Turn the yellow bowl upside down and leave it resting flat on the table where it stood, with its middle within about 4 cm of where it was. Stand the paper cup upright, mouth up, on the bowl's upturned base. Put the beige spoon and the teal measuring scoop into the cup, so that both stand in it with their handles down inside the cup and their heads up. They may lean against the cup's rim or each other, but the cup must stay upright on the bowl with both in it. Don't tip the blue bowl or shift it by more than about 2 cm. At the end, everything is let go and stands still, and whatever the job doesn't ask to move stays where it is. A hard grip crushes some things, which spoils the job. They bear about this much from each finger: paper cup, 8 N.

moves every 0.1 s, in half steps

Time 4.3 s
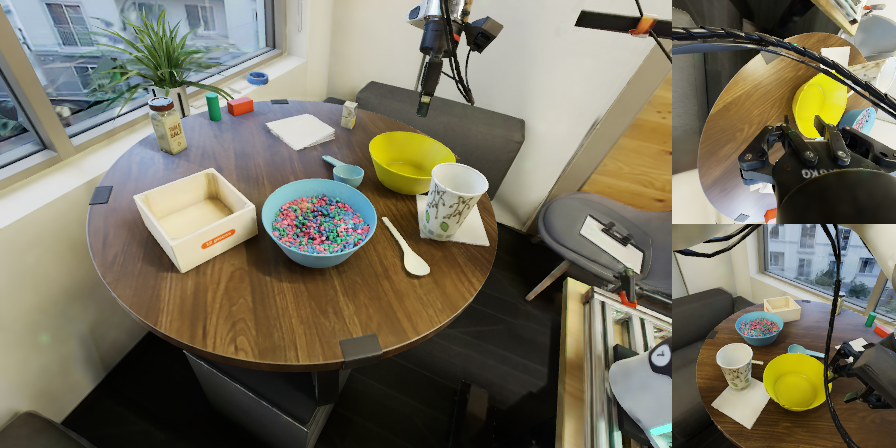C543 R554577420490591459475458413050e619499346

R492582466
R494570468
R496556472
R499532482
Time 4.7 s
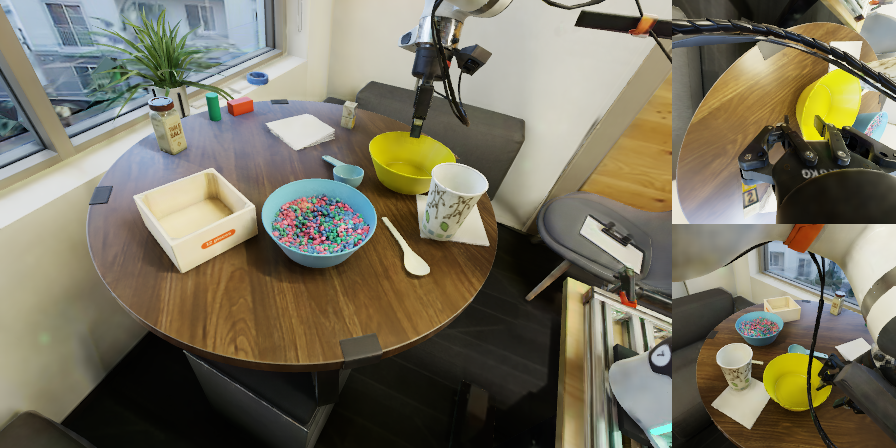C543 R552587416491590458475457413050e618499345

R501516488
R503506492504502504500
R504502494504502506500
R504502494504502504500
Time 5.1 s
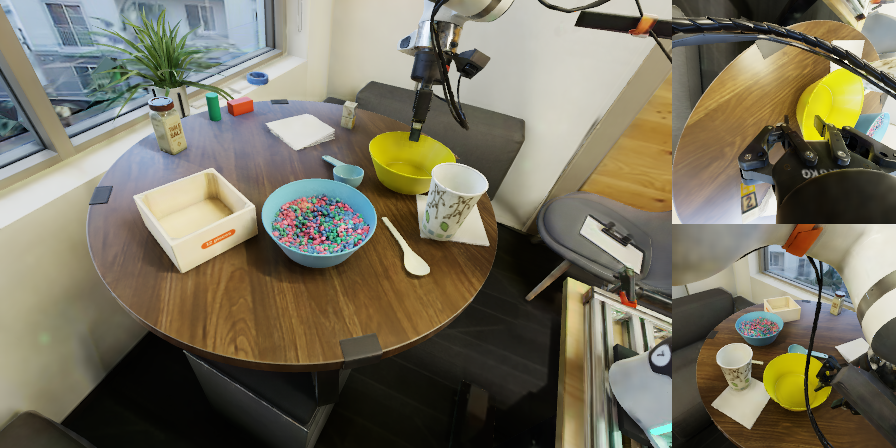C543 R552588416491590458476457413050e618499345

R504502494
R503502492
R503504492
R504504494
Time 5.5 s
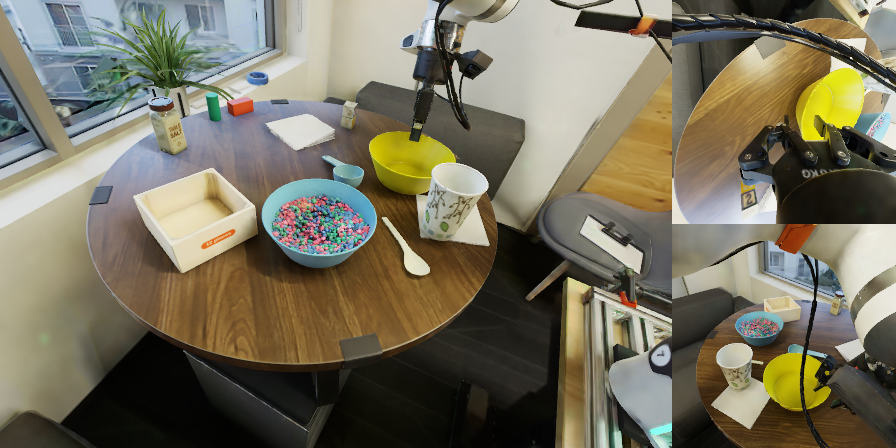C543 R552588415489591460475458412050e619497344

R504504496
R502504500
hold
R500502504
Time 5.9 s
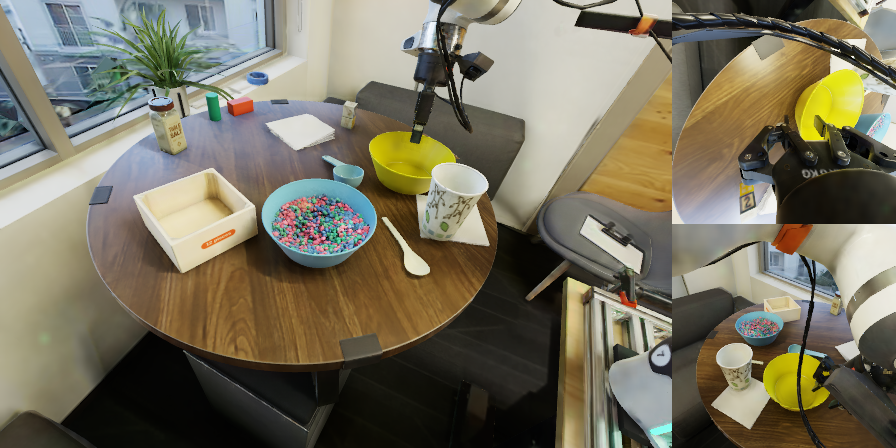C543 R553588415489591460475458413050e620497343

R500500504
R500500504
R500500504
R500500504
R500500504
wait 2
R498500504500498500460
R498500504500498500460
R498500504500500500460
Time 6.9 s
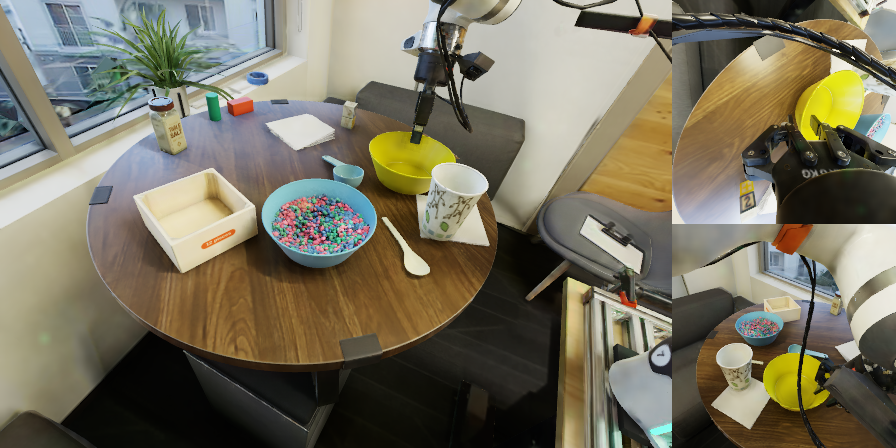C543 R553588415489591460476458412031e620497343

R498500504500500500464
R498500502500500500474
R498502502500500500485
R498502502500500500495
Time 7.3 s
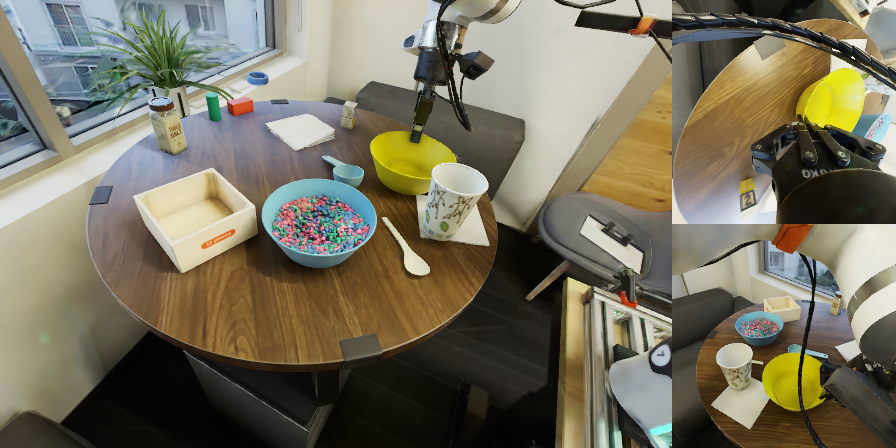C543 R552588415489591460476459412004e620497343

hold
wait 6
R500486502502500500497
R500468502504498500497
R500434500520496501497
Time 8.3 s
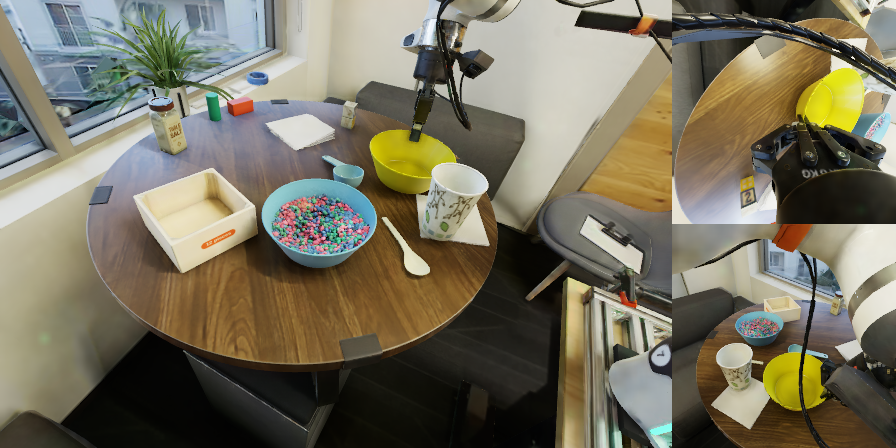C543 R552587416489591461476459412004e620497343

R502404498534494502497
R501382492552490505497
R505370478565490508497
R512378465573490509497
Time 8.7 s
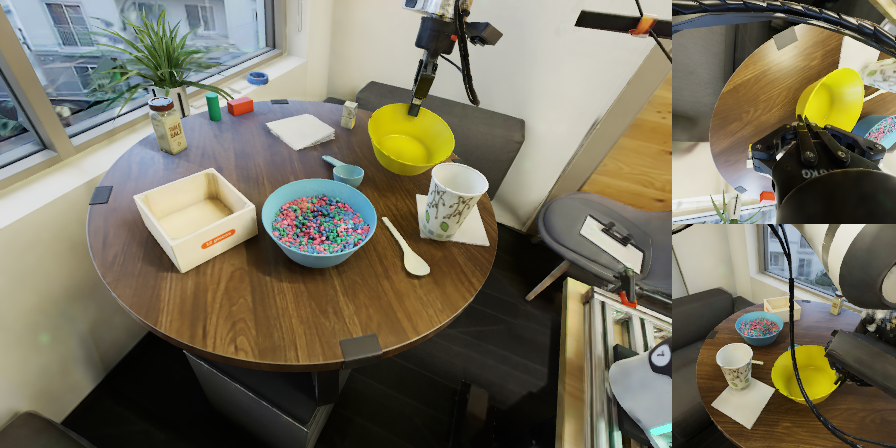C543 R549572421489599487483485403004e626490334

R519394455573488511497
R525414448573488513497
R527430446573486513497
R529446448573486513497
